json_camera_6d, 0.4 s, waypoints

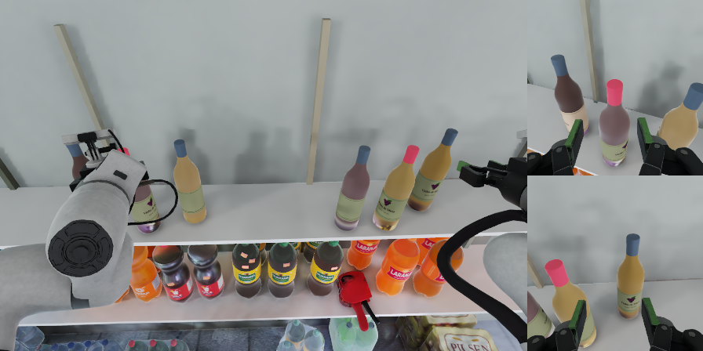R 492 -22 652, -1 -34 94, 100 -2 1, 60. L -336 -16 645, -34 -31 89, 93 -25 27, 60. Camera 710, -1 -77 -64
{"right": {"position": [0.492, -0.022, 0.652], "rotation": [-0.013, -0.939, -0.343, 1.000, -0.017, 0.007], "gripper": 0.060}, "left": {"position": [-0.336, -0.016, 0.645], "rotation": [-0.140, -0.915, -0.379, 0.930, -0.253, 0.268], "gripper": 0.060}}

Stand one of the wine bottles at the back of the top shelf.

{"right": {"position": [0.516, -0.089, 0.708], "rotation": [-0.022, -0.928, -0.371, 1.000, -0.024, 0.001], "gripper": 0.060}, "left": {"position": [-0.347, -0.071, 0.687], "rotation": [-0.182, -0.882, -0.434, 0.808, -0.386, 0.446], "gripper": 0.060}}
